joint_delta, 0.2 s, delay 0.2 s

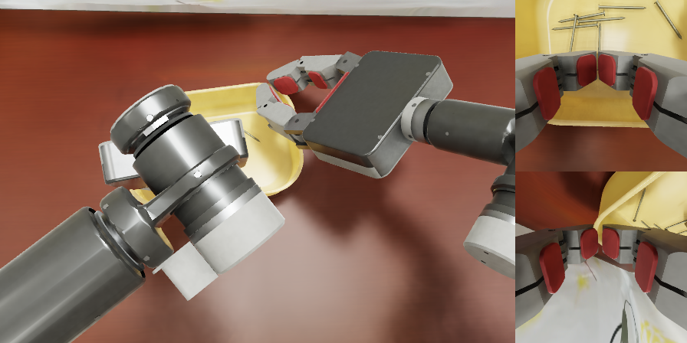R joints -45 114 -144 43 18 -45 7, 633 54 58, 47 52 -71, -74 67 0, 9. L joints -145 -113 147 -43 -25 88 -63, 525 174 11, 18 2 -98, 12 -99 0, 6. Camera 313 112 769, 27 -5 -96, -6 -100 3

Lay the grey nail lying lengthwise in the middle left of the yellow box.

R500500500500500500500501 L498504498494498504500511
